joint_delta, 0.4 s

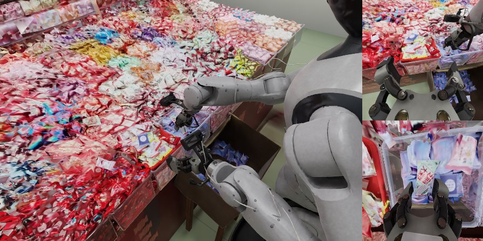R joints -34 -96 36 -63 -63 54 79, 508 49 127, 36 3 -93, -4 -100 -5, 49. L joints 126 -66 -89 -136 72 7 -12, 358 232 242, 95 -17 -26, -18 -98 1, 121. Camera 41 650 882, 44 -58 -69, -79 -61 0

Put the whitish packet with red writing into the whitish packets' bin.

R499502503497501498500451
